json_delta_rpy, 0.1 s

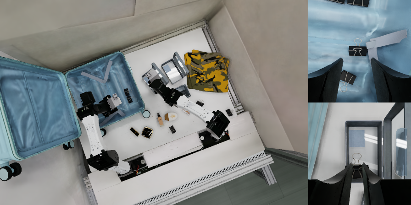R 462 -41 107, 71 21 -67, 29 -96 1, 19. L 423 271 110, 8 -48 -87, -99 -11 -3, 54. Camera 278 28 1061, 7 -3 -100, -36 -93 0

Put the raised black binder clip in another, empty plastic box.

{"right": {"position": {"x": -1.9, "y": -1.3, "z": -9.3}, "rotation": {"roll": -0.2, "pitch": 0.0, "yaw": 0.0}, "grip": 0.05}, "left": {"position": {"x": 0.2, "y": -0.5, "z": -10.2}, "rotation": {"roll": -0.1, "pitch": 0.3, "yaw": 0.2}, "grip": 0.69}}
